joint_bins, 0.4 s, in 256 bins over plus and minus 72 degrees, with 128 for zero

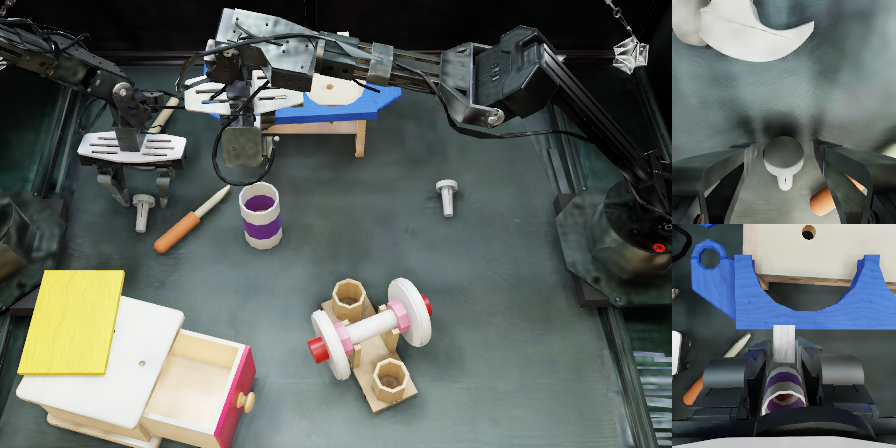R joints -9 46 -54 -13 95 -102, 133 82 151, 23 -1 -97, 5 -100 2, 17. L joints 33 -1 50 -8 45 -50, 101 262 17, -13 1 -99, -5 -100 0, 49. Camera -500 -11 857, 55 -3 -84, -2 -100 2

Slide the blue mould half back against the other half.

128 128 128 128 128 128 0 128 128 129 128 128 128 201
